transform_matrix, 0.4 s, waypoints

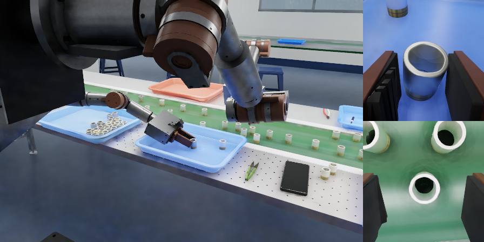R 646 -317 64, 26 -3 -97, -9 -100 0, 41. L 432 -194 28, 19 -89 -41, -98 -21 1, 25. Camera -392 -647 478, 80 47 -37, 51 -86 0
right matrix: 0.962 -0.091 0.256 0.646 -0.088 -0.996 -0.025 -0.317 0.257 0.002 -0.966 0.064; gripper: 0.041
left matrix: 0.098 -0.977 0.188 0.432 -0.403 -0.211 -0.891 -0.194 0.910 0.011 -0.414 0.028; gripper: 0.025

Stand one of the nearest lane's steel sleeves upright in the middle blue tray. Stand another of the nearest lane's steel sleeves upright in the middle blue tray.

right gripper: 0.042
left matrix: 0.098 -0.977 0.187 0.432 -0.406 -0.211 -0.889 -0.194 0.909 0.011 -0.417 0.028; gripper: 0.038
